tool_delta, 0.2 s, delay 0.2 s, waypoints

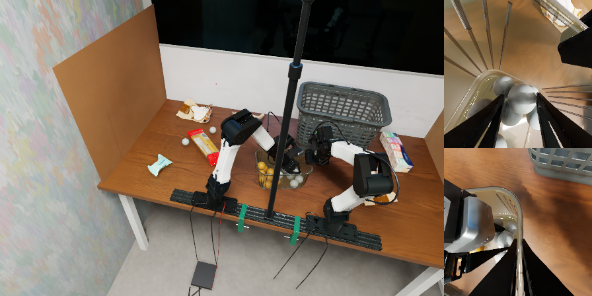R 411 901 896, -14 85 51, 99 13 4, 7. L 360 964 896, 68 73 2, 37 -33 -87, 47. Camera 1022, 0 68 74, 100 0 0

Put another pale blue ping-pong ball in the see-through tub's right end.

R498502503499500501493 L510500442500501500501
